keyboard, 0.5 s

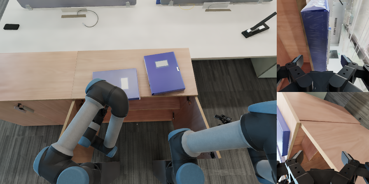R 502 1005 231, -50 68 53, 47 73 -49, 85. L -219 1006 358, 40 3 91, 1 -100 3, 85. Camera 1442, 0 92 40, 100 1 0

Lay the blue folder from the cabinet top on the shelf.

L> f2 w5 i1 q1 l1
